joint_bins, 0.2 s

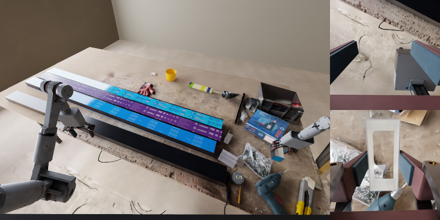R joints 116 -47 -88 -85 37 102 17, 513 -624 87, 19 -9 -98, -40 -92 1, 43. L joints -115 -85 103 -114 -12 134 -19, 533 410 192, 4 1 -100, 1 -100 -1, 78. Torso joints 644. Base. Camera 114 1 803, 71 0 -71, 0 -100 0

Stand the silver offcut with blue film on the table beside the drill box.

125 131 131 130 131 126 125 0 128 128 128 128 128 128 128 255 128 128 128 128
